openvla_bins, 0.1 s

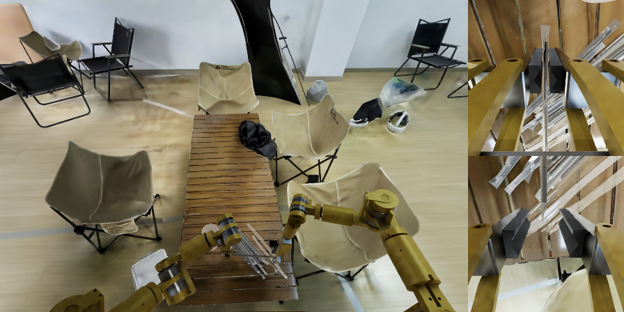R 197 492 1176, -11 69 71, 7 -71 70, 34. L -27 483 1191, 2 65 76, 8 -76 65, 6. Camera 1252, 2 -70 -71

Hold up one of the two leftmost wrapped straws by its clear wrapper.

128 128 128 128 127 129 72 128 128 128 128 128 128 1
